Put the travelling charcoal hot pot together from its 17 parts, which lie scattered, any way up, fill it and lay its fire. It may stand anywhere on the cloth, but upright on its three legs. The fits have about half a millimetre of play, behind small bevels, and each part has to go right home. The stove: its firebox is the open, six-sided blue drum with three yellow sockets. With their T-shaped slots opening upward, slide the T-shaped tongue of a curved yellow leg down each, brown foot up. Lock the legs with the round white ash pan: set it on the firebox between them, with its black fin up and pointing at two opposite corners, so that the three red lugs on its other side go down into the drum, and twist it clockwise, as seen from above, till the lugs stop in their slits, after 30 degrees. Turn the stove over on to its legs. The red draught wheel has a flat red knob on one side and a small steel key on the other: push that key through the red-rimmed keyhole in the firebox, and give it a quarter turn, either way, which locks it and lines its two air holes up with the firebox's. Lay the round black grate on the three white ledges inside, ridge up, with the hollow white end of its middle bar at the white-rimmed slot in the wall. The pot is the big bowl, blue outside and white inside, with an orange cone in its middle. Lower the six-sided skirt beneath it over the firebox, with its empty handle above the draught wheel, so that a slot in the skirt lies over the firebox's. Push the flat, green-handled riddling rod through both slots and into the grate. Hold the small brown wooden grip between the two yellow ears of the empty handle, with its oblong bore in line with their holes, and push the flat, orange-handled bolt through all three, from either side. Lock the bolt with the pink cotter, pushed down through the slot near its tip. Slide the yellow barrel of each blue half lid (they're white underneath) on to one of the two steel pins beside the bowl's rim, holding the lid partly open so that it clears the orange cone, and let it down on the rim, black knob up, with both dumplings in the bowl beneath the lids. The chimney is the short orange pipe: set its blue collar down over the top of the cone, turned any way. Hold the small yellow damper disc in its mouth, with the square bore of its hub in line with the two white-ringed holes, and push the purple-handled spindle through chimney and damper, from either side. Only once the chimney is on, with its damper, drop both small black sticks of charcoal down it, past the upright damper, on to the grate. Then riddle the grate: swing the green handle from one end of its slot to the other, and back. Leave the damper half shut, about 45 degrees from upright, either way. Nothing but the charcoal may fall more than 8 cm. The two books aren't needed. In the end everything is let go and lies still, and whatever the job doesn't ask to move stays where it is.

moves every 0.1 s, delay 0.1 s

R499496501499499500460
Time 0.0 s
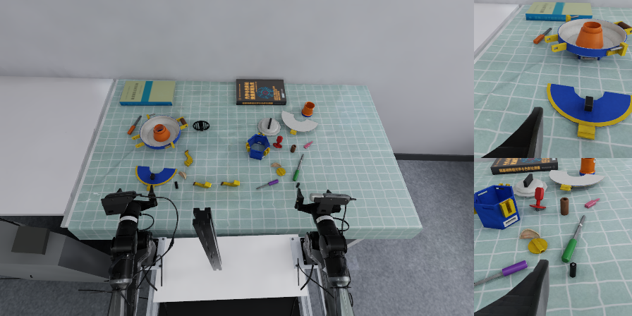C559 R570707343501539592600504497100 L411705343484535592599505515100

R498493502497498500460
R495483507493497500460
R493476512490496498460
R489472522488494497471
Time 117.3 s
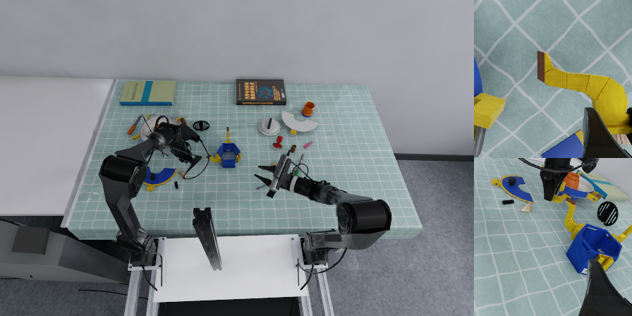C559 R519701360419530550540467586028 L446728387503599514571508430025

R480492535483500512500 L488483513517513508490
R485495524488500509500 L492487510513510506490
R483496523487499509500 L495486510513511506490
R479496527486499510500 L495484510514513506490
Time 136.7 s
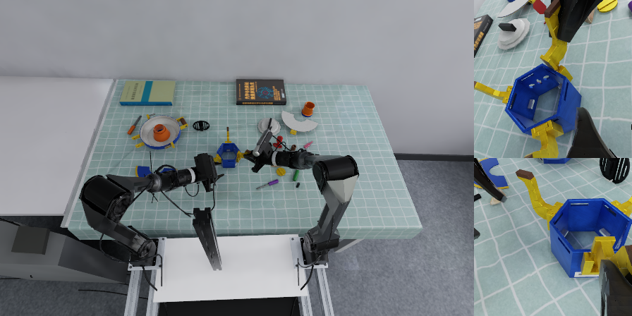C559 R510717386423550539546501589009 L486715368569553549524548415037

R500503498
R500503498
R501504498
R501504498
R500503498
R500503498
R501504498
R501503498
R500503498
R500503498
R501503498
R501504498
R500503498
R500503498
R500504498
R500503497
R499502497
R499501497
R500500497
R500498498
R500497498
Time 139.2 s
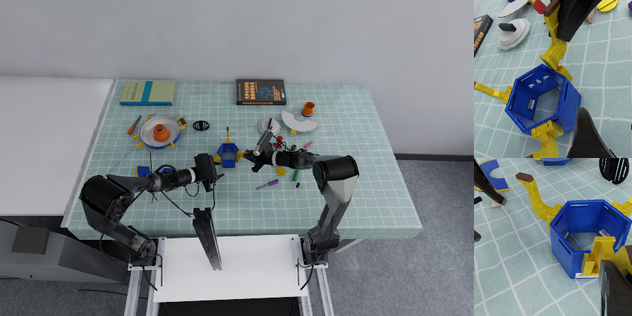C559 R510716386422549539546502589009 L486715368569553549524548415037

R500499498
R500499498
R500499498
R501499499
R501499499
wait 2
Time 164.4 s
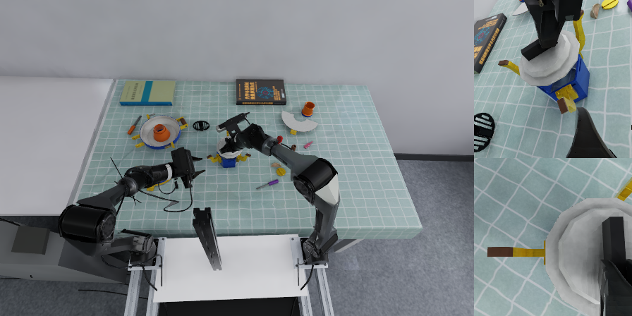C559 R495709392473587541583500556010 L469704367570552549524547415037

R497511501 L498500499
R497510501 L498500499
R497509501 L498500499
R498508501
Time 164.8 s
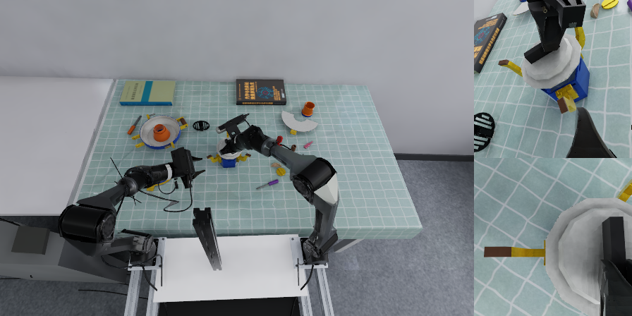C559 R495711392473587541583500556010 L469704367570552549524547415037

R498507500
R498506500
R497505501
R497505501
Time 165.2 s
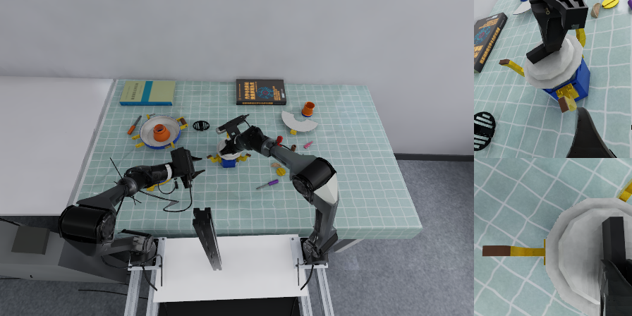C559 R495712392473587541583500556010 L469704367570552549524547415037

R497505501
R497505501
R497505501
R497505501
R498504500
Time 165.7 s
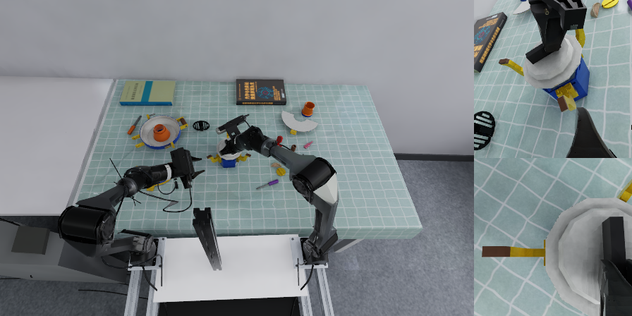C559 R495712392473587541583500556010 L469704366570552549524547415037

R499503500
hold
hold
hold
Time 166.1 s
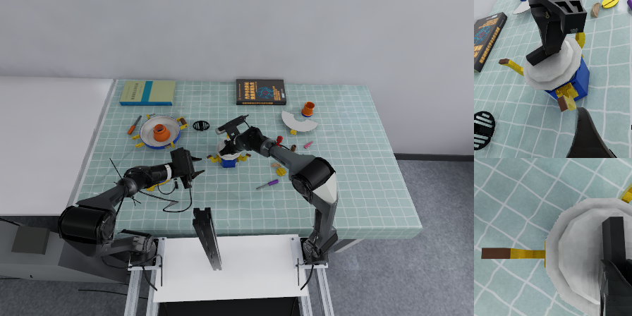C559 R495713392473587541583500556010 L469704366570552549524547415037

hold
R499502500
R499502500
R499503500
R499502500
R499502500
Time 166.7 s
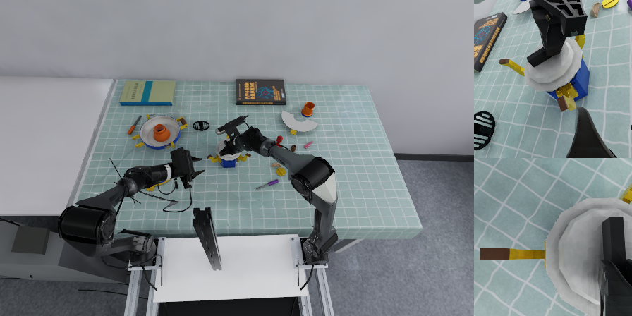C559 R494714392473587541583500556010 L469704366570552549524547415037

hold
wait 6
R500501500
R500502500
R500502500
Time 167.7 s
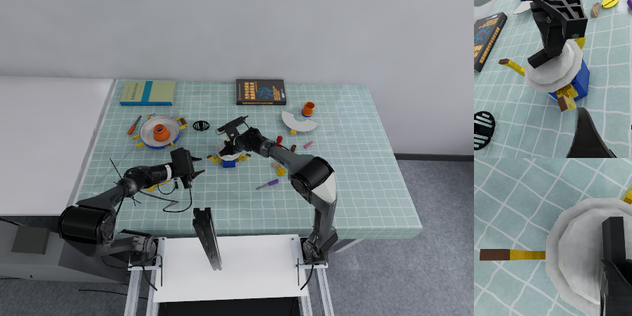C559 R494714392473587541583500556010 L469704366570552549524547415037

R500503500
R500503500
R500504500
R500504500
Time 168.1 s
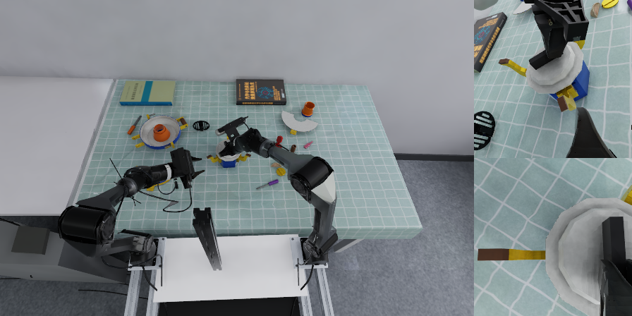C559 R494715392473587541583500556010 L469704366570552549524547415037

R500504500
R500504500
R500503500
R500503500
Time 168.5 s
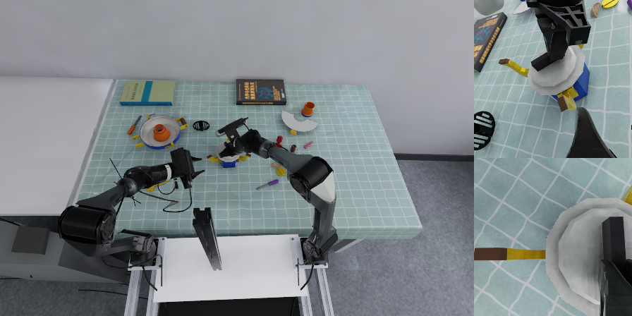C559 R494717392472587541583500555010 L469704366570552549524547415037

hold
R500501500
hold
hold
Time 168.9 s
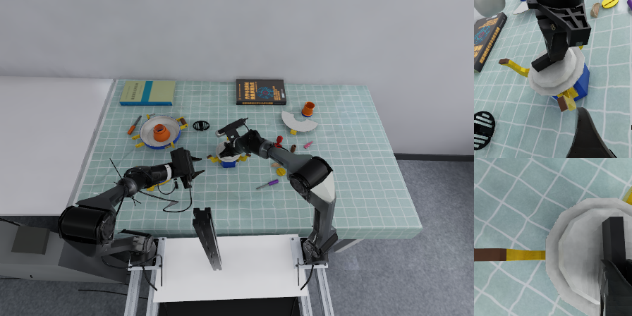C559 R494717392472587541583501555010 L469704366570552549524547415037

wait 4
R500501500501500500514
hold
R500501500500500500496
R501500500500500500490
hold
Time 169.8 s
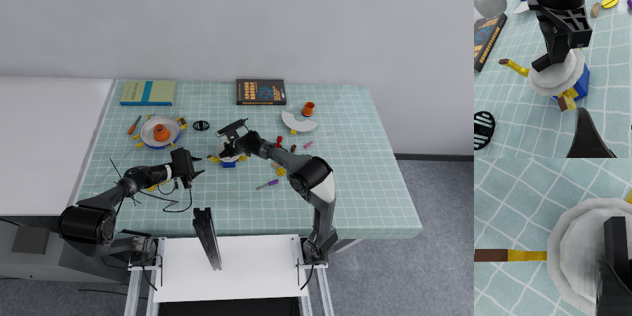C559 R494717392472587541583501555013 L469704366570552549524547415037

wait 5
R502499501
R503498502
R502498501
R501499501
R501498501
R502499501
R501498501
R501499501
R501499501
R501498501
R501499501
R501499501
R501498501
R501499501
R501499501
R500499500500501499500
R500498499500502499500
R499499499500507500500
R499499499500510500500
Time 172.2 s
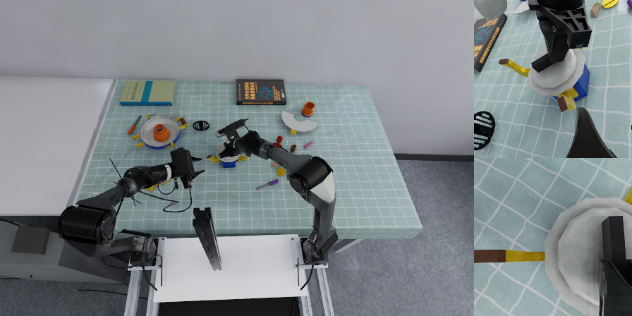C559 R494717392473587542584501554011 L469704366570552549524547415037

R499499498499514500500
R499500498499516499500
R498500499499517499500
R498500499499517500500
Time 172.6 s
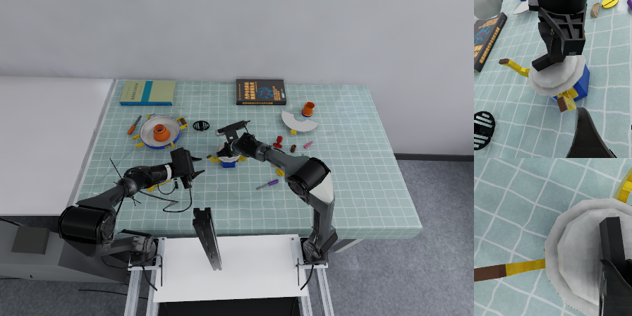C559 R494717392479586546591501540012 L469704366570552549524547415037

R498500499499517500500
R498500499499517500500
R498500499499517499500
R499500499499518499500
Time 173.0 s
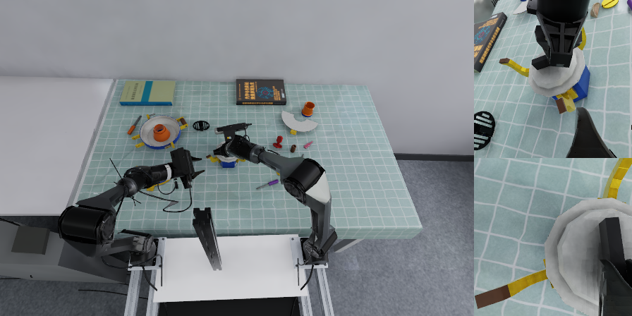C559 R493717392487587548597502522012 L469704366570552549524547415037

R499500499500518499500
R499500499500518499500
R499500500500518499500
R500500500499518499500
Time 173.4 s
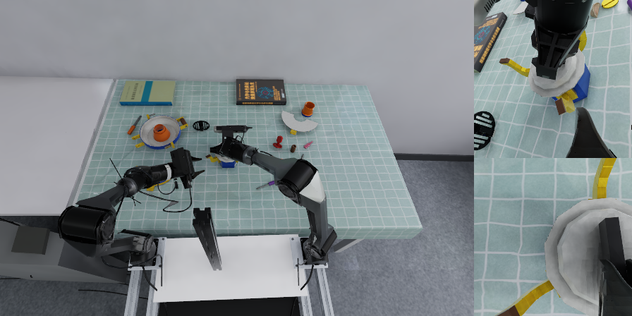C559 R492717392497587549600502503012 L469704366570552549524547415037

R500500500499517499500
R501500500500516499500
R501501499500512499500
R502501499500509498500
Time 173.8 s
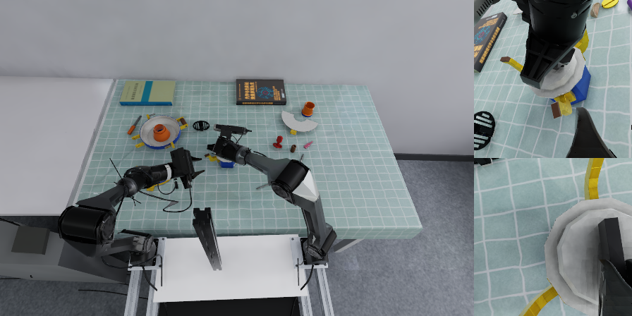C559 R491717392505587549599503486012 L469704366570552549524547415037

R502501500500505498500
R502500500500503498500
R502500500
hold
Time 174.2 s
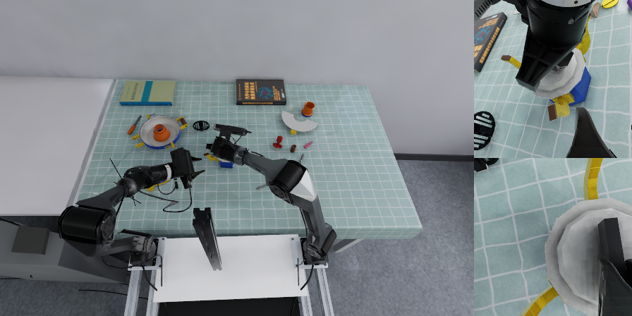C559 R491717392507587549598503481012 L469704366570552549524547415037

hold
hold
hold
hold
hold
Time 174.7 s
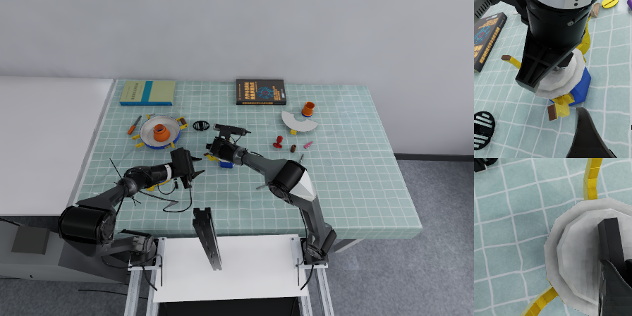C559 R491717392508587549598502481012 L469704366570552549524547415037

hold
hold
R501500500500501500488
R501500500500501500488
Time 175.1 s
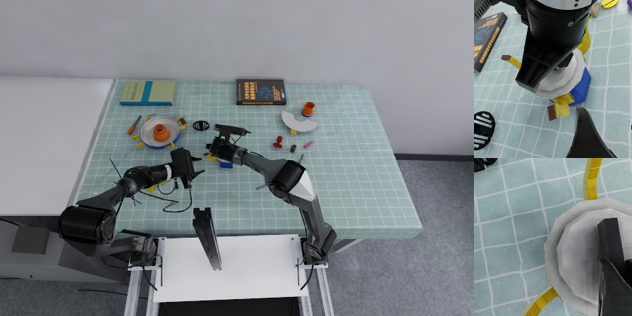C559 R491717392508587549598502480011 L469704366570552549524547415037

R501501500500501500491
R500501500500500500491
R500501500500500500491
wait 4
R501499501
R502498501
R502496501
R501493501
R501490500
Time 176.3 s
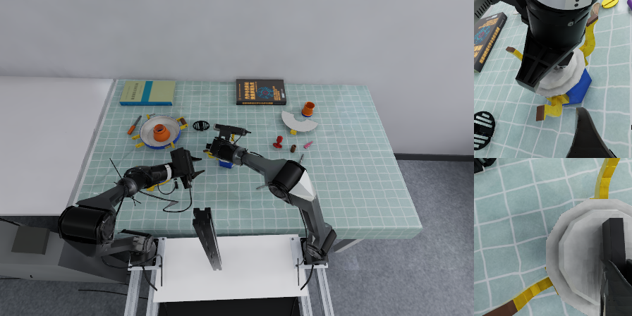C559 R492717392509587549598501480010 L469704366570552549524547415037

R500488500
R499487500
R499486501
R498487502
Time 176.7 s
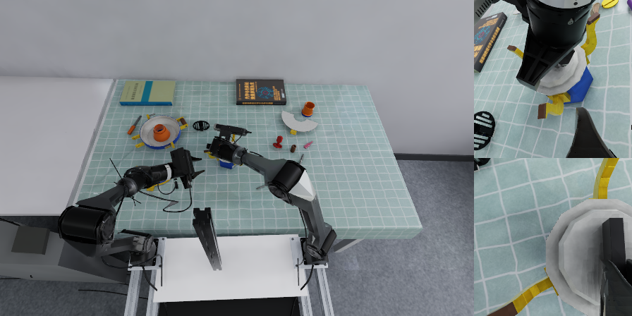C559 R492717391511587548598500478010 L469704366570552549524547415037

R497487502
R497487502
R497487502
R497487502
R497487502
R497487503
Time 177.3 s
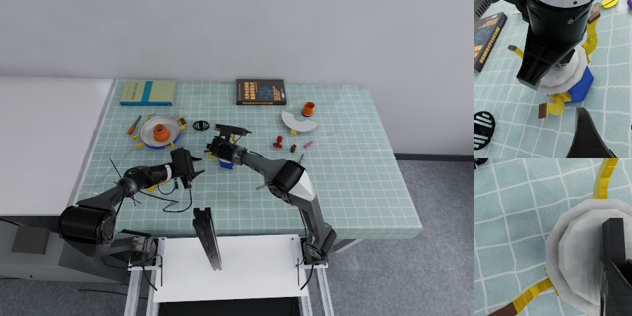C559 R492717391511587547598499478010 L469704366570552549524547415037

R497488502
R497488502
R497488502
R497488503
R497488503
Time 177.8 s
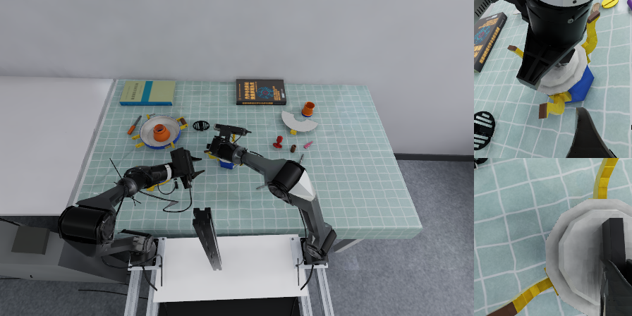C559 R492717391511588547598499479010 L469704366570552549524547415037

R497489502
R497489503502499502491
R497489503502499502491
R497489503502499503491
R497489503502499503491
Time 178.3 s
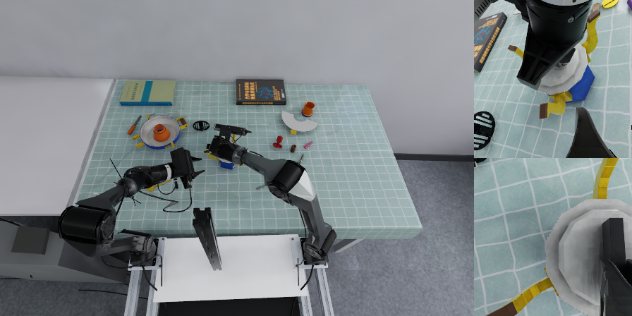C559 R492717391512588547598498479010 L469704366570552549524547415037

R497489503502499503491
R498489503502499502491
R498489503
R498489503502500502491
R497489503502500503491
R497489503502499503491
R497489503502499503491
R497489503502499503491
R497489503502500502491
R498489503502500502491
R497489503502499503491
R497490503502499503491
R497490503502499502491
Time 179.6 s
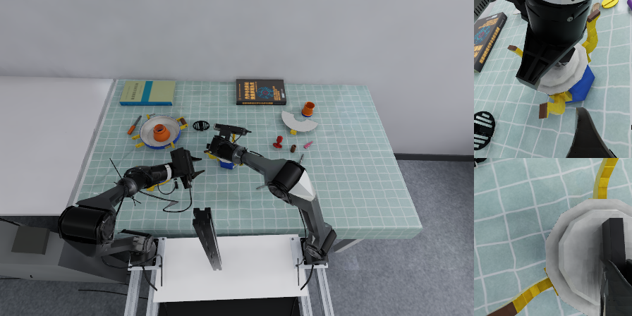C559 R492716391511588546598498479010 L469704366570552549524547415037

R498490503502499502491
R498490503502499502491
R497490504502499502491
R498490504502499502491
R498490503503499502491
R498490504503499503491
R498490503502500502491
R499490503502500502491
R498490504502500502491
R497489504503499503491
R497489504503499503491
R497490504503500503491
R499490503502500502491
R499490503502500502491
R499490503502499502491
R498490504503500502491
R498490504503500502491
R498490503502500502491
R498490504502499502491
R497488503503499502491
R497486503503499503491
R496481501503499503491
R496476500503499503491
R496471499503499503491
R496468499503499503491
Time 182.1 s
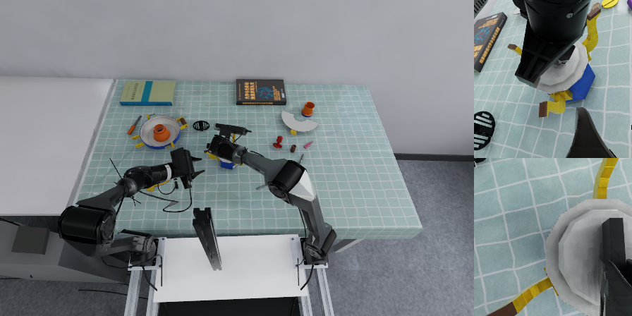C559 R493715390512588546598498479010 L469704366570552549524547415037

R495471499503499503491
R495476499502499503491
R495481500502498503491
R496484501502498503491
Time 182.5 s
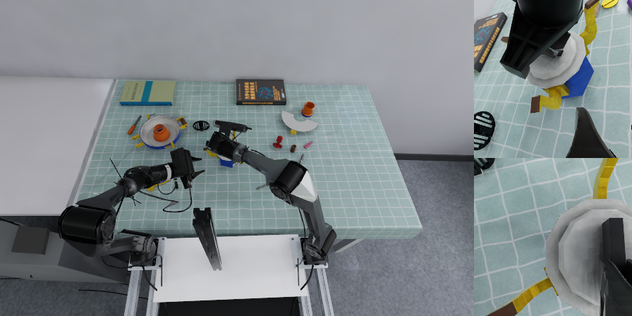C559 R493710390512588546598498478010 L469704366570552549524547415037

R496485501503498503491
R496485502503499503491
R496486502503499503491
R496486502503499503491
R496486502503499503491
R496486502503499503491
R496486502503499503491
R495486502503499503491
R495486502503499503491
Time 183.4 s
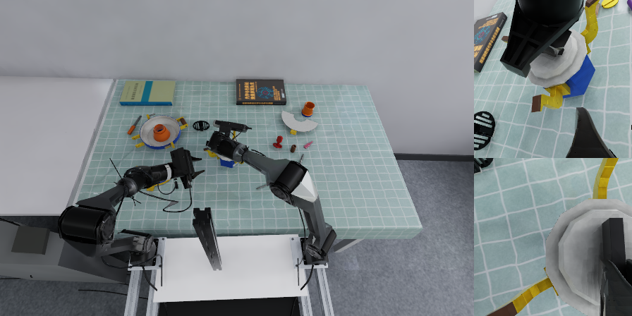C559 R493710389512588545598498478010 L469704366570552549524547415037

R496488502503499503491
R497489502503499502491
R498490502502499502491
R498491502502499502491
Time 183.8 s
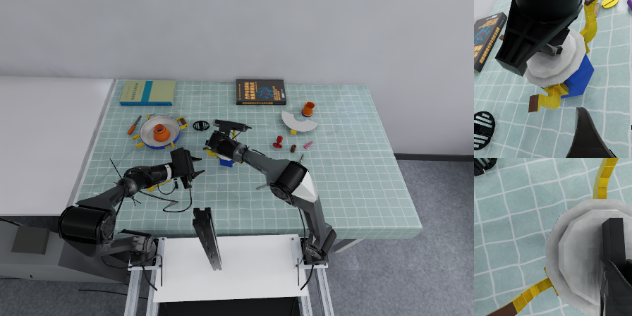C559 R492709389512588546598498478010 L469704366570552549524547415037

R498491502502499502491
R498491502502499502491
R498491502502499502491
R498491502502499502491
R498491502502499502491
R498492502
R498495502
R498497502
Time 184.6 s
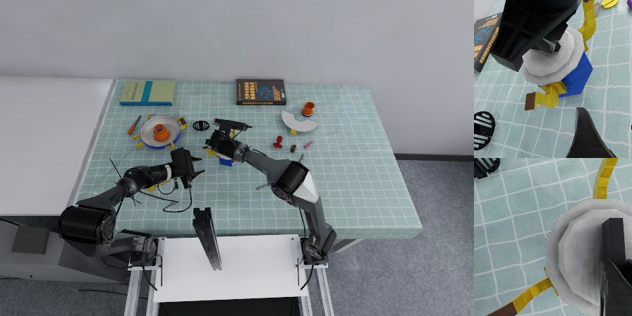C559 R492707389511588547598499479010 L469704366570552549524547415037

R498498502
R498498502
R498498501
R498499501
R498499501
R498499501
R498499501
R499499501
R499499501
R499499501
R500497504502498500491
R502495508503496500491
R504490513506491499491
R506487517508486498491
